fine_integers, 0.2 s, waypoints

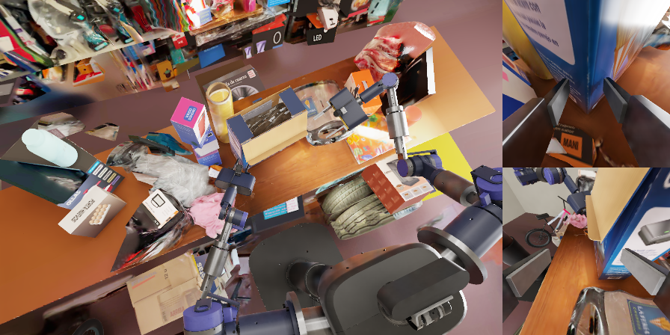R 533 -239 273, -8 87 -49, 100 10 1, 90. L 563 120 128, 65 -54 -53, -64 -77 -1, 43. Camera 156 256 1472, 27 -12 -96, -40 -92 0
53297,-23855,27340,-14848,-16443,-8775,8989,56285,12008,12780,23510,-8500,13008,4267

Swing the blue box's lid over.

53077,-22915,24913,-14842,-16424,-8677,8960,56286,11992,12780,23501,-8521,13024,4050
